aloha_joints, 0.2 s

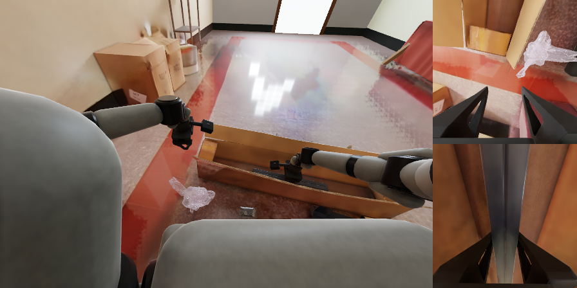R joints -36 39 -60 -63 -8 25 -48, 480 -308 48, -1 1 -100, 96 -26 -1, 41. L joints -51 55 -59 -119 -17 51 -67, 503 178 301, 17 1 -98, -98 0 -17, 63. Torso joints 11. Base. Camera 63 60 732, 70 -1 -71, 0 -100 0
[-0.882, 0.969, -1.024, -2.085, -0.305, 0.893, -1.171, 0.70, -0.631, 0.672, -1.043, -1.103, -0.135, 0.428, -0.838, 0.46, 0.011, 0.000, 0.000, 0.000]

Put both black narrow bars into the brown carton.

[-0.882, 0.969, -1.024, -2.085, -0.305, 0.893, -1.171, 0.70, -0.632, 0.669, -1.041, -1.098, -0.139, 0.428, -0.838, 0.00, 0.011, 0.000, 0.000, 0.000]
